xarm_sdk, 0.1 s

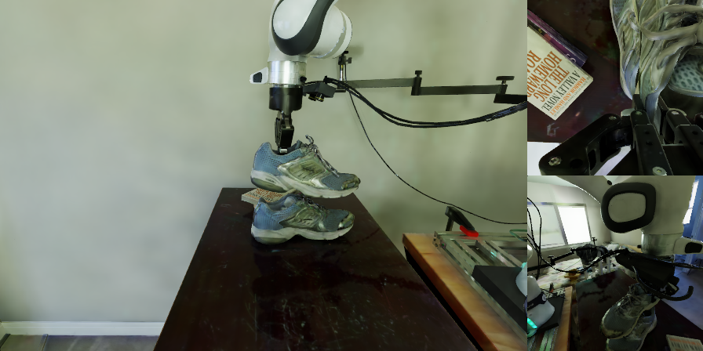R 473 -266 200, 3 4 -100, -16 99 4, 14. Camera 465 387 377, 8 -94 -33, -100 -8 0
arm.set_servo_cartesian([473.5, -265.7, 200.3, 177.9, 2.2, -170.7])
arm.set_gripper_position(133)

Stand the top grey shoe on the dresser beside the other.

arm.set_servo_cartesian([464.2, -263.4, 209.8, 177.5, -0.5, -171.1])
arm.set_gripper_position(3)
